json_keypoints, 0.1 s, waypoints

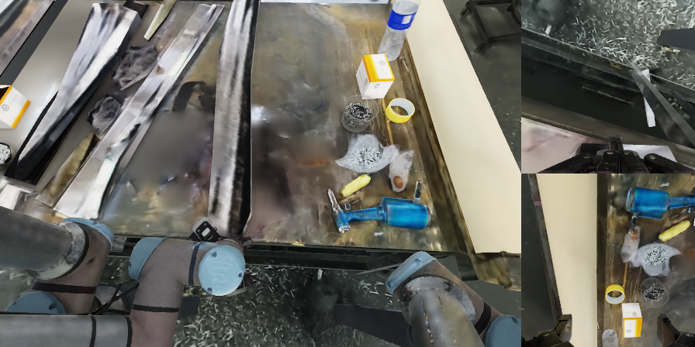R 373 -496 436, 49 -2 -87, 0 100 -2, 88. L 202 112 28, 32 11 -94, -32 95 1, 0. Camera 74 1 760, 44 4 -90, 4 -100 -2
{"right": {"points": [313.9, -493.9, 540.8, 372.8, -549.7, 437.4, 372.3, -442.2, 435.0]}, "left": {"points": [163.6, 97.8, 140.5, 198.8, 121.0, 27.7, 205.1, 102.0, 27.6]}}

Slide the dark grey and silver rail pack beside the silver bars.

{"left": {"points": [168.6, 100.4, 141.5, 204.1, 123.6, 28.8, 210.7, 104.2, 28.7]}}
